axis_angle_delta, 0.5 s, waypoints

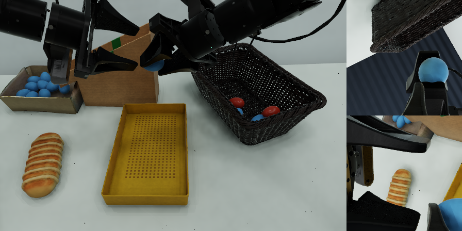R 417 52 193, 23 76 -60, 40 -64 -66, 34. L 425 94 220, 25 -85 -45, 88 1 47, 64. Camera 29 13 416, 75 2 -66, 1 -100 -2

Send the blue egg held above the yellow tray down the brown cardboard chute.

right position: 0.0 1.9 2.0; rotation: 0.79 -0.19 -0.58 4.1; gripper: 2.4
left position: -0.5 -1.0 -0.9; rotation: -0.27 0.58 -0.77 1.4; gripper: 6.4
